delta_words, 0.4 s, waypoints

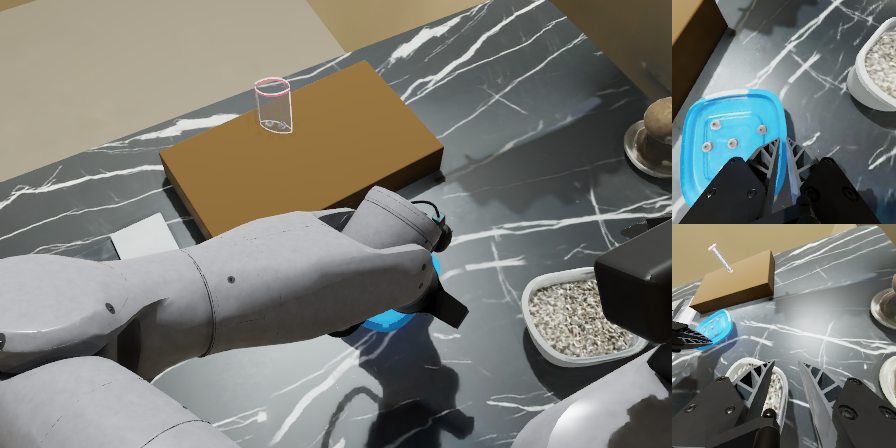R 356 729 481, -50 76 42, 83 28 48, 27. L 100 804 424, 24 92 30, 79 0 -62, 7. Camera 853, 0 83 56, 100 0 0

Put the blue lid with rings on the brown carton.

R right 0 close 1 L left 32 up 42 away 23 cw 2 close 7
